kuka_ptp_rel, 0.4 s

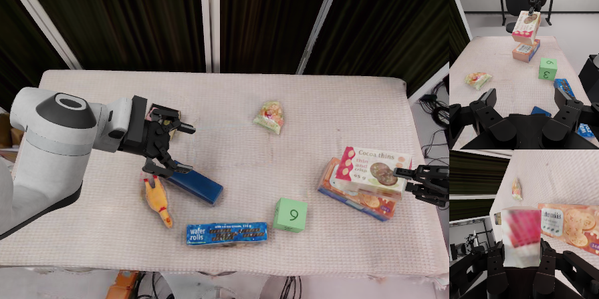R joints -32 8 -15 -137 55 102 -99, 399 -409 182, 35 78 -52, -26 -45 -86, 45. L joints -35 0 36 -143 -70 113 94, 438 75 211, 1 -86 -51, -100 -1 1, 85. Camera 180 2 852, 38 -1 -93, 4 -100 2

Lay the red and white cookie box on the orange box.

R: PTP_REL {A1 0.00, A2 -0.24, A3 -0.04, A4 -0.26, A5 0.10, A6 0.29, A7 0.11}
R: GRIP(45.2)
L: PTP_REL {A1 0.03, A2 0.06, A3 -0.02, A4 0.01, A5 -0.03, A6 -0.02, A7 0.04}
L: GRIP(84.7)
